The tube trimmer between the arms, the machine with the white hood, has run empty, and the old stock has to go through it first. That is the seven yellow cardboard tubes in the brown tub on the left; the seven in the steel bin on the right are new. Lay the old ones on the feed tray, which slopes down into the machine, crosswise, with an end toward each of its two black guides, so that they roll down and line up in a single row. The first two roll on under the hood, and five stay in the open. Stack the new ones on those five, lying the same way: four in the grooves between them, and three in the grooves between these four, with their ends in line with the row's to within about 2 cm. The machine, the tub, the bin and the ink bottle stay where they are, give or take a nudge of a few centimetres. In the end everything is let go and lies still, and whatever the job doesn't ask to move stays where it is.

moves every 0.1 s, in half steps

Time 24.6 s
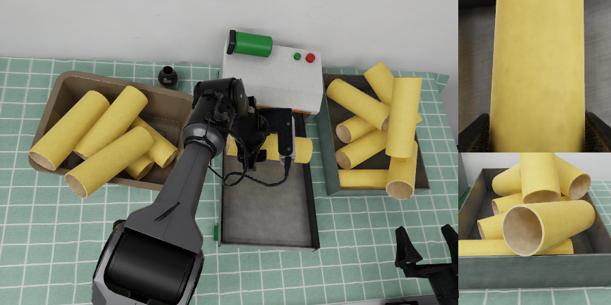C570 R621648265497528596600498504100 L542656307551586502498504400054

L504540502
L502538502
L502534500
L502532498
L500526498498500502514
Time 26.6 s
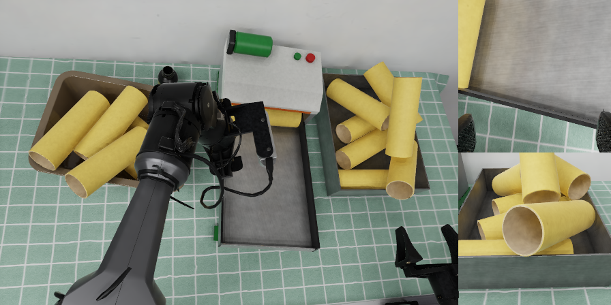C570 R621648265497528596600498504100 L521640302541590516520509402074

L427482482499478512500
L419482477501476512500
L405480473501472514500
L425484480501476512500
L425486480501476512500
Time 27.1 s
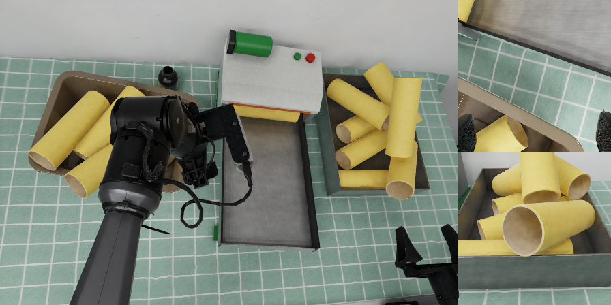C570 R621648265497528596600498504100 L508637297532592522533511406074

L419488477501474512500
L405488473501470514500
L425490480501476512500
L425492478499476512500
L419492475499476512500
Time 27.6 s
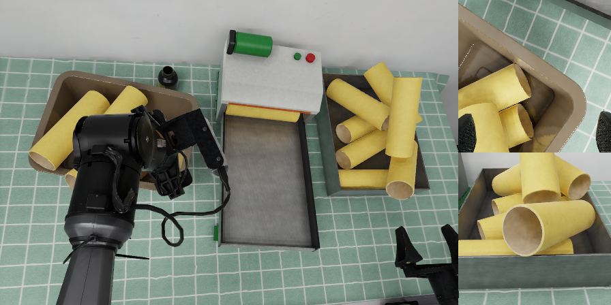C570 R621648265497528596600498504100 L494635293522594527546514413074

L406492471499472514500
L425494476499478512500
L425496476499476512500
L417496473501474512500
L410496471501472512500
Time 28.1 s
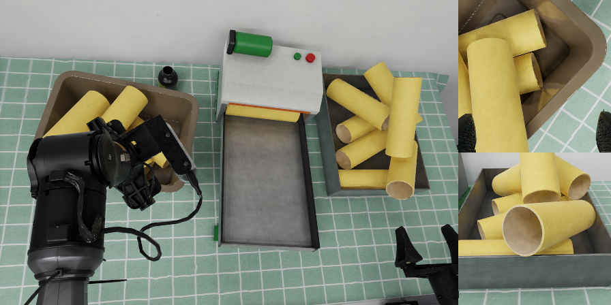C570 R621648265497528596600498504100 L479635288512595530558518421074

L425494478501476510500
L435496482502480508500
L443498485502484506500
L445498485502486506500
L451498487502490506500
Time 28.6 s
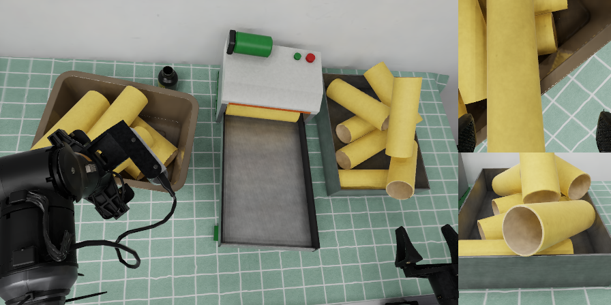C570 R621648265497528596600498504100 L469635285506595531567519428074

L459496490502492506500
L464496492502494506500
L466496492502494506500
L468496492502494506500
L468496492502494506500
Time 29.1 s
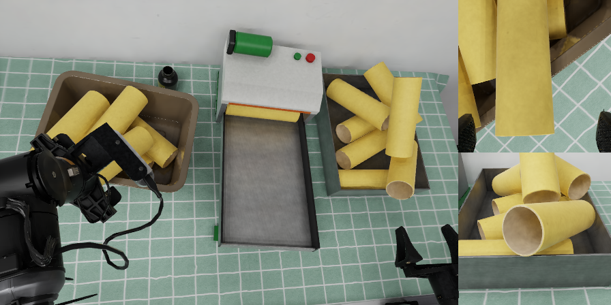C570 R621648265497528596600498504100 L464635283504595531569520431074

L470496494502494506500
L474496495502496506500
L480496497502498506500
L484496497
L486496499
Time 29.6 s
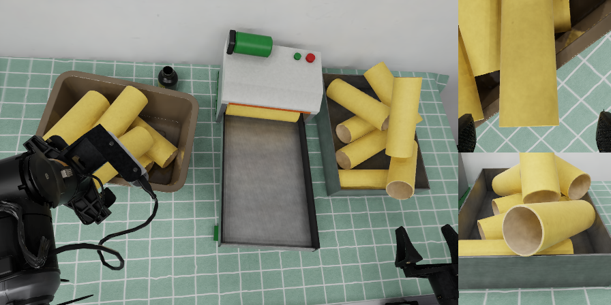C570 R621648265497528596600498504100 L462635283503595531570520431074

L486496499
L486496499
L488496499
L492496500
hold
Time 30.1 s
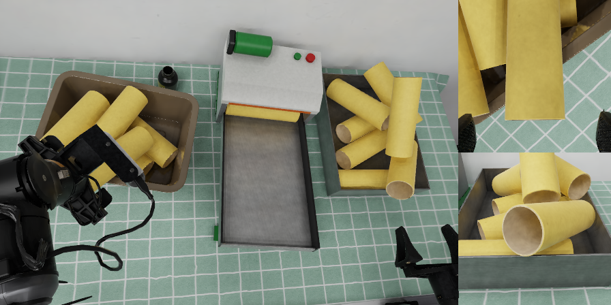C570 R621648265497528596600498504100 L460635282501595531570522432074

hold
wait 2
L501528510500498500500
L501556520500496498500
L501562522
L503570524496496498500
